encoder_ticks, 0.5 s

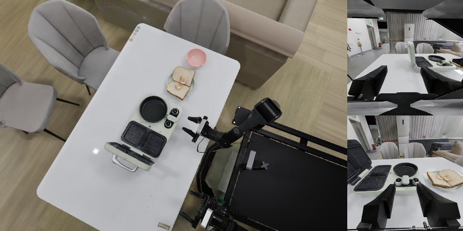R joints 63 102 -44 75 -63 -34, 342 -67 144, 97 -2 -25, -3 -100 -2, 48. L joints 0 -1 3 5 4 -4, 184 286 193, 100 -3 -3, -3 -100 -4, 83. Camera 301 187 1202, 12 -24 -96, -90 -44 0
2760,3210,1553,2896,1326,1666,48,2044,2033,2085,2102,2094,2002,83

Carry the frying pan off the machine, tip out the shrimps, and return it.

2761,3213,1561,2887,1330,1663,48,2044,2033,2085,2102,2094,2002,83
